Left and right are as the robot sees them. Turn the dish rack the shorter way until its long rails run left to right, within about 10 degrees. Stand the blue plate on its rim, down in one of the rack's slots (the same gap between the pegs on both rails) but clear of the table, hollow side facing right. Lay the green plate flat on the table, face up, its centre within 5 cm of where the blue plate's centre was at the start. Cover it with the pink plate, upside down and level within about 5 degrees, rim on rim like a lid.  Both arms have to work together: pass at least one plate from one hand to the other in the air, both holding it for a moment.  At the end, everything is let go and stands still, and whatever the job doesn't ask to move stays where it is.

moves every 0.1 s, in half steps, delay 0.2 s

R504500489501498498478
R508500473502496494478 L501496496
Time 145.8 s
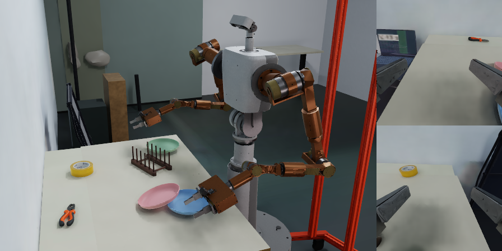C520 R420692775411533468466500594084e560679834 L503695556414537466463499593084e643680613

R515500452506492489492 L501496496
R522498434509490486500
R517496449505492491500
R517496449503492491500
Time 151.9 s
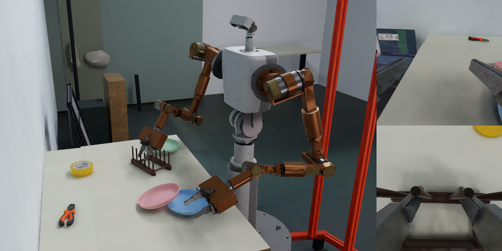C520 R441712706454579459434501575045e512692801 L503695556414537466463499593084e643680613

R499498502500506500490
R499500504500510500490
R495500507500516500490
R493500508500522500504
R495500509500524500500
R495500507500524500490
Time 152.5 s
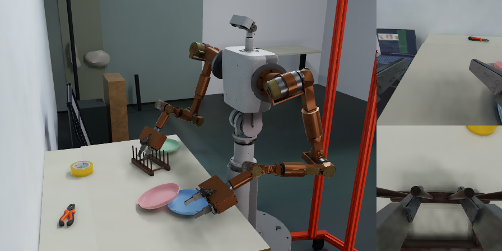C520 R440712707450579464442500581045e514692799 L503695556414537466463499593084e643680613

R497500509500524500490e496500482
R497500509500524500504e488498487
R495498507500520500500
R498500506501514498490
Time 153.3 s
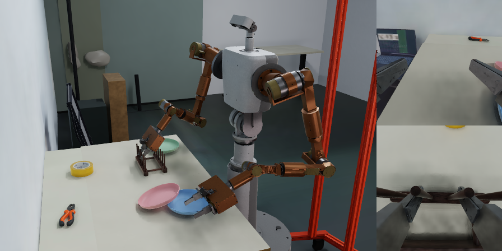C520 R438712710442579479466500594045e517692792 L503695556414537466463499593084e643680613

hold
hold
hold
R500496500500500500514 L497500501498504499460
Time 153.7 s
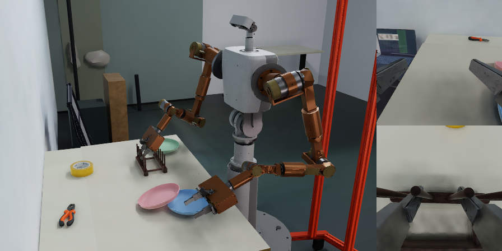C520 R438712710442579479465500594045e516692793 L503695556414537466463499593084e643680613

R500492500500500500513 L495498502494508500460
R500472500500500500505 L492496504488514498465
R500454500e462496493 L489496507484522496481e530480400
R503444492501494503500e451494495 L487494506480528497493e532472373
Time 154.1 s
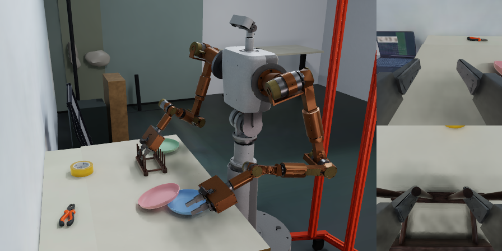C520 R439711710443579479466500594058e515692792 L502694557412536468467502594042e644679608

R504440489502488505500 L487494506475530497500
R511454476504478506500 L486494508475532497500
R515474469506472507500 L486494508476532495500
R519488466505468508500 L487494506476532495500
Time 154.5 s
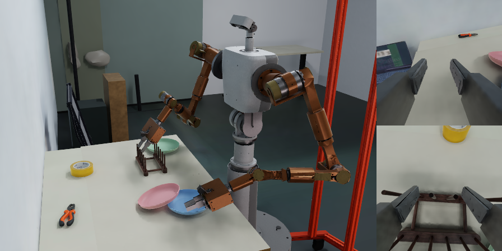C520 R440699708442578476460499592057e507691790 L499693558408534481486517598030e649674586

R519494465505464508500e466496524 L485494507476532495500
R519498465507464509500e464494523 L485494507476532495500
R518496464507464511500 L486492508475532497500
R520496463505464510500 L487494506475530497500
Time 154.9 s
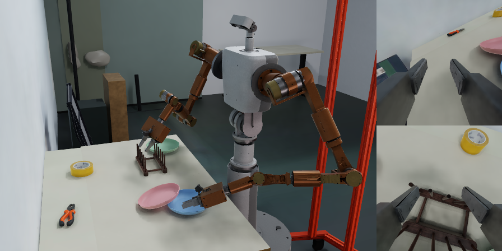C520 R444697701445576466439492579057e502690793 L496692560406535497509534594030e649665562

R519498465505464508500 L485494505476530495500
R519498465507464509500 L485492507476532495500e458424393
R519498465507466509500 L487492506475532497500
R521498465507466509500 L487494506475532497500
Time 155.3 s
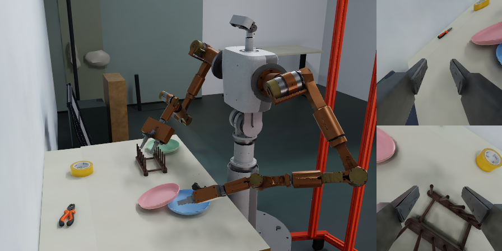C520 R448696693451574455421484559057e495689796 L493691562408538512531548582030e643652541

R522498463507464509500 L485494505476532495500
R520496463507464509500 L485494505474532495500
R519496465505464508500e472490496 L486494508474530497500
R519498465505464510500e472488494 L487494512475530497500
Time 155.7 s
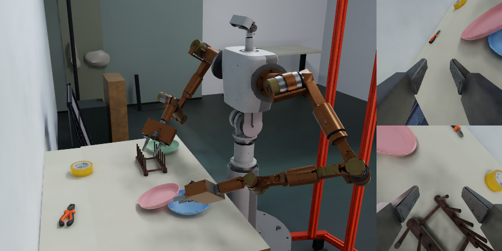C520 R453696685459574447410476536058e488686796 L490689564414544526549560563030e632636523

R521500465507466509500 L489496517477532498500
R519496465507464509500 L489494519475532497500
R520496463505464508500 L489496519476530495500
R519500465505466508500 L487494519475530497500
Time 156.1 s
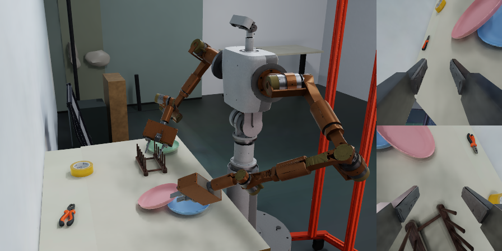C520 R458695677469574440406468509057e481683794 L488689567422551537562568539030e618621511

R519504466507466511500 L486494520475530497500
R518508468507464511500 L486492520475532497500
R518512468507464509500 L485488518475532499500
R516516468507466509500 L483488517475530499500
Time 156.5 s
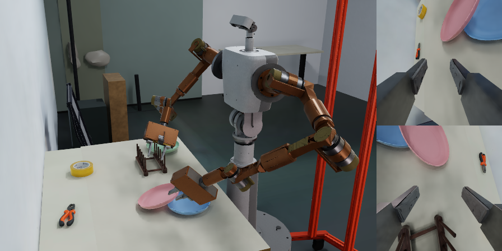C520 R462696670480575437409462483058e473679791 L486690573434560544571570511030e600605506

R518516468505466508500 L482488519477530500500
R517516470505464508500 L478484520477530500500
R517516470507464509500 L480488520477530500500
R518516468507466509500 L477482521476532502500
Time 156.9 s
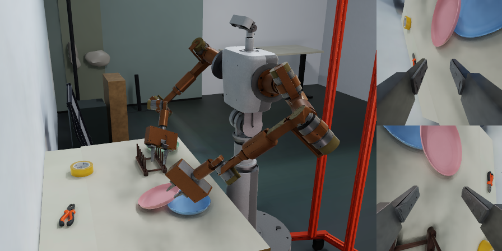C520 R467699663492577437420457458058e466675787 L485690578446570547572567482030e581589505

R518516468505466508500e485482465 L484488522477532500500
R517516472505468508500 L484490520479528499500
R513514477506474507500 L487494517482522498500
R511510481504478506500 L491494514485518499500
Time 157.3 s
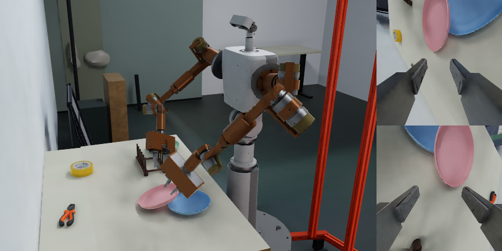C520 R470703657503580440436455437058e462670781 L482688582457578545565561455030e564575510

R506504489501488503500 L495496507492510499500e481488510
R505504491501492503500 L498498506494508500500e486494508
R506506489503490503500e509502482 L499502504492512499500
R506504489503488503500e511502483 L496500505492510499500
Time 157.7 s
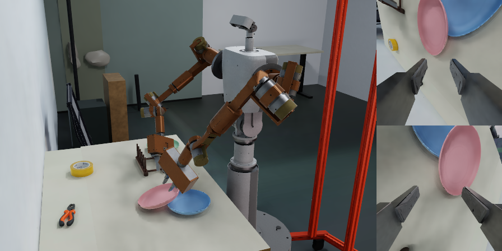C520 R472704654508581442446455429058e460668777 L481687586463583543561556444030e554568514

R505504491502490501500 L498500506494508500500
R503506492502492501500 L499500504494506498500
R505504493501490503500 L497500503494508498500
R505504493501490503500 L496500505494508500500
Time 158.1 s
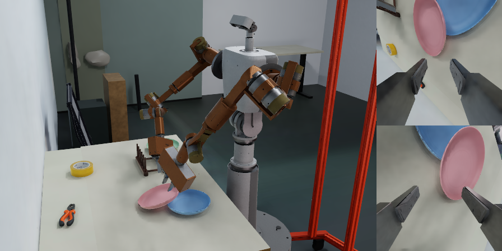C520 R473706652511582444453455424057e461668774 L480687587467585541556553436030e549565518

R502504494e510504491
Re510506495
hold
hold
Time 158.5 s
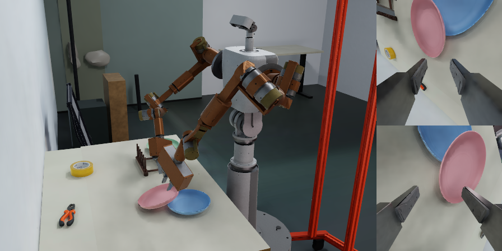C520 R474706650513583445458455422057e461667771 L479688588469587539553550431030e545563520

hold
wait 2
R505512493501500503468
R508524484501500503468
R512532479500500500487
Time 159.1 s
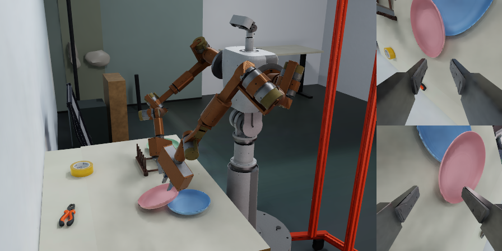C520 R474706650512583446458455421048e462668771 L480688588469587539553550431030e545563520

R510532478
R509530480e527512484
R508522484e524512486
R509518488
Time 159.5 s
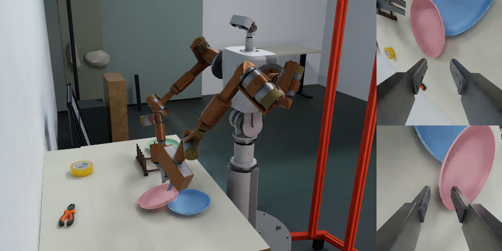C520 R476713646512583446458455421027e465669768 L480688588469587539553550431030e545563520

R503510492
R502508494
R502510494499500502500
R503510492
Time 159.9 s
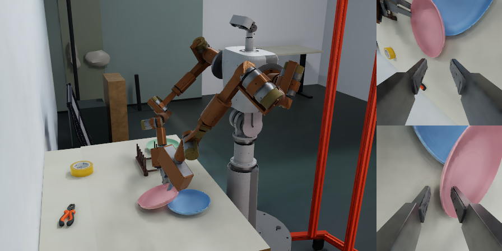C520 R476716644512583446458455421026e468670766 L480688588469587539553550431030e545563520

R502510494
R502508494
R501508492
R502506494
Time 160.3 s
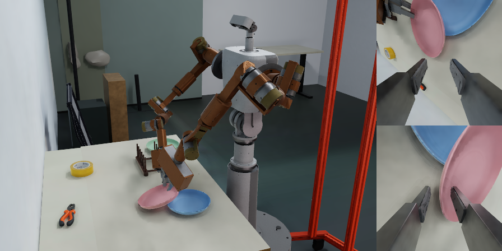C520 R477718642511583446458454422026e469670765 L480688588469587539553550431030e545563520

hold
hold
hold
hold
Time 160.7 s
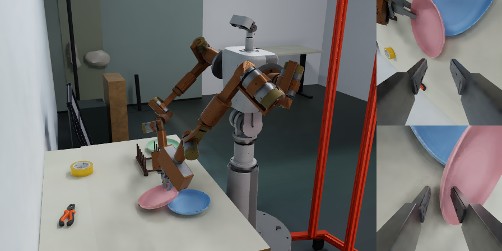C520 R477719642511583446458454422026e470671765 L480688588469587539553550431030e545563520

R500500500500500500473
R500500500500500500473
R500500500500500500493
hold
hold
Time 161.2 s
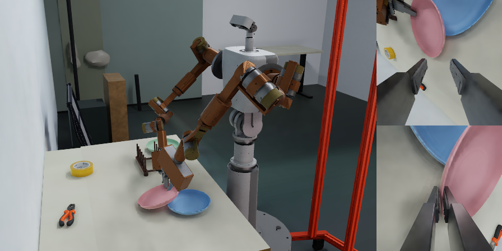C520 R477719642511583446458454422003e470670765 L480688588469587539553550431030e545563520

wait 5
R498486499
R498472499
R489454494502496507497
R481440487502492513497
R467444475503486520497
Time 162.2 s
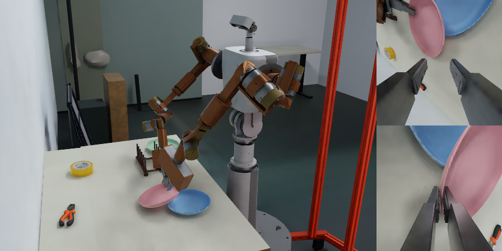C520 R477716642511584447459455421003e468669763 L480688588469587539553550431030e545563520

R458456470503480527497
R454462468502480529497e491466456
R458464470504482529497e501472458
R470474476503488520497
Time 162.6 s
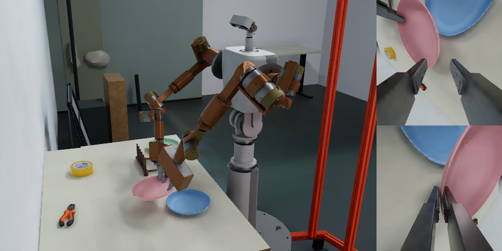C520 R470705637503586449476451416003e462661757 L480688588469587539553550431030e545563520

R480482484502490513497
R490492492500496506497
R497496497e510506495
Re511508498
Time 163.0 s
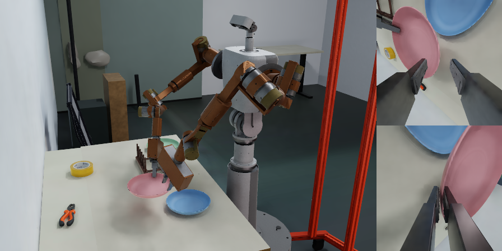C520 R464701633496587451491450414003e462657751 L480688588469587539553550431030e545563520

hold
hold
hold
L496512505
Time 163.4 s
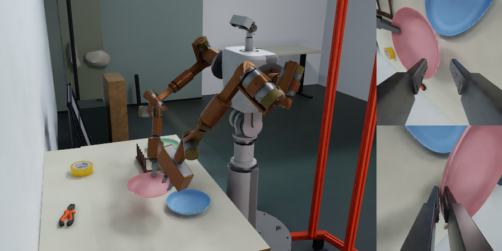C520 R464700632495587451491450414003e463657750 L480688588469587539553550431030e545563520

L490524509503500499500
L489536513
L489538513
L491532514503500499500
L494526511e492532499
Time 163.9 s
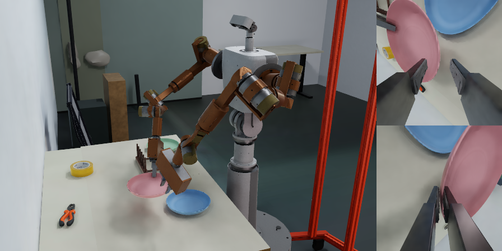C520 R464700632495587451491450414003e463657750 L477693589469586540554550432030e543568520

L497522508
L499512504
L499510504
L496510505
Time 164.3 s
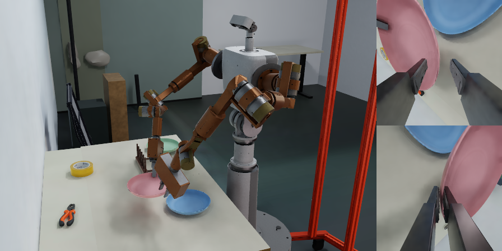C520 R464700632495587450491450414003e463657750 L476697591469586541554551433030e540573521

L496510505
L496510505
L498510506
L498510506
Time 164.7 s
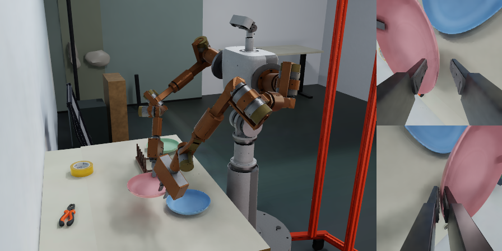C520 R464700632495587450491450414003e463657750 L475699592469586541554551433030e539575522

L499508504
hold
hold
hold
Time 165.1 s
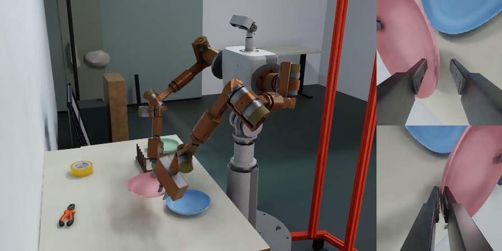C520 R464700632495587450491450414003e463657750 L475701593469586541554551433030e538576522

hold
L500500500500500500470
L500500500500500500470
L500500500500500500490
hold
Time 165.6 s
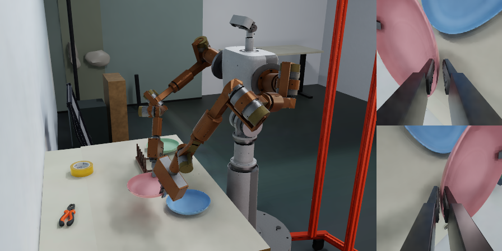C520 R464700632495587450491450414003e463657750 L475701593469586541554551433007e538576522

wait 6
R500500500500500500523
R500500500500500500523
R500492506500500500510
R500482511e512510502
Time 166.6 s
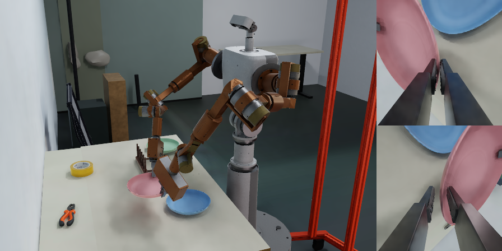C520 R464700632495587450491450414020e463657750 L475701593469586541554551433003e538576522

R506474517e513514505 L503494492
R513476524501498498500 L504488484
R523484525500494500500 L512476466
R528494527 L518464451
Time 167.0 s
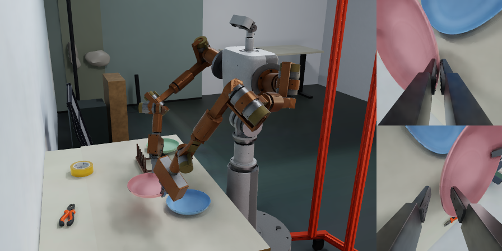C520 R465696635496587450492450414026e464659752 L475701592470586541554551433003e539576522

R532506524500494500500e522528515 L518456445
R535514521500492500500e527530514 L518456445
R531514515 L515464454
R531514514500494500500 L515464454497500501497
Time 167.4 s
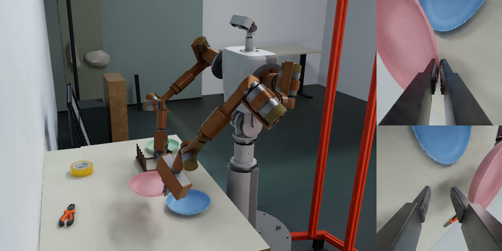C520 R470695640498587450495450414026e466663755 L479693583470586541554551433003e549572516

R534516517500492500500 L519460449
R531516515 L514462456e563500478
R530516511500496500500 L515464454e566506477
R534520511500494500500 L519462447
